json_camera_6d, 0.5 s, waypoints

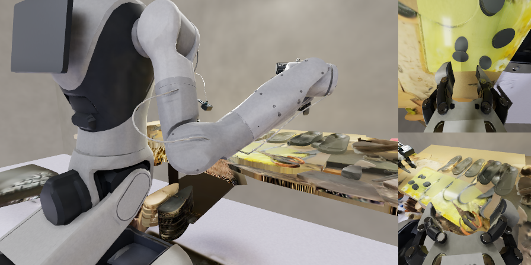R 293 -86 714, 17 13 98, 98 7 -18, 126. L -31 -27 1127, 22 97 4, -45 14 -88, 50. Camera 235, -1 -98 -17
{"right": {"position": [0.293, -0.086, 0.714], "rotation": [0.089, -0.989, 0.118, 0.981, 0.067, -0.183], "gripper": 0.126}, "left": {"position": [-0.031, -0.027, 1.127], "rotation": [0.867, -0.177, -0.465, -0.446, 0.138, -0.884], "gripper": 0.050}}

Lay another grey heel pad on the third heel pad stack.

{"right": {"position": [0.293, -0.086, 0.714], "rotation": [0.089, -0.989, 0.118, 0.981, 0.067, -0.183], "gripper": 0.126}, "left": {"position": [-0.020, -0.030, 1.138], "rotation": [0.805, -0.125, -0.580, -0.570, 0.107, -0.815], "gripper": 0.051}}
